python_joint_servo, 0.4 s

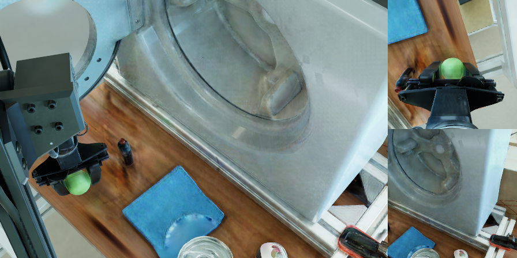R joints 56 16 41 0 32 -14, 137 215 47, 2 2 -100, -94 33 -1, 31. Camera 8 -135 680, 40 38 -83, 70 -72 0
arm.servo_j([0.986, 0.277, 0.717, -0.001, 0.559, -0.247])
arm.gripper.move(0.031)

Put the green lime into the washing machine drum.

arm.servo_j([0.773, 0.056, 0.712, 0.004, 0.653, -0.204])
arm.gripper.move(0.019)
